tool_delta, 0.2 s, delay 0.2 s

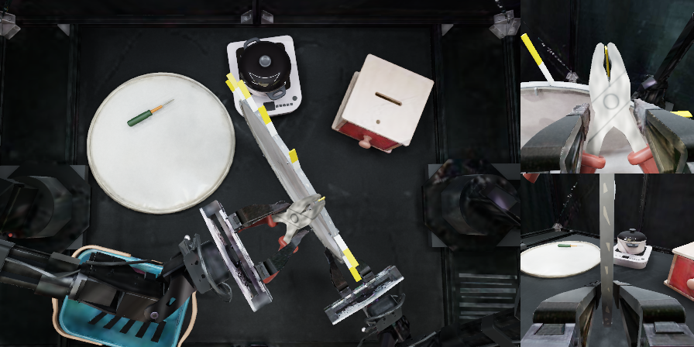R 147 708 -81, -53 15 84, 84 -2 54, 10. L 48 510 -22, 87 -3 50, 49 -15 -86, 35. Camera 857, 1 100 9, 100 -1 0

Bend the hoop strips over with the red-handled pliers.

R500500500500500500490 L497502504500500501465
